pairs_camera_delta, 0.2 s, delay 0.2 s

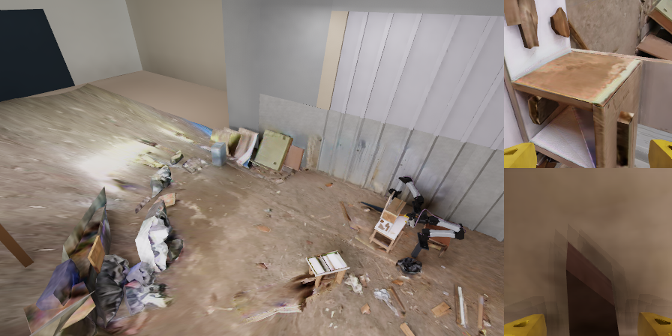R 1966 481 3363, 29 65 70, -57 -47 67, 48. L 1617 535 2544, -59 5 81, -34 -92 -19, 59. Camera 2089, 0 -81 -58

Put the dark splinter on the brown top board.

R: position x=+0 y=+4 z=+2 rotation rx=+0.1 ry=-0.6 rz=+0.8 grip=-5 | L: position x=+0 y=+0 z=+0 rotation rx=-0.1 ry=+0.1 rz=-0.1 grip=+1
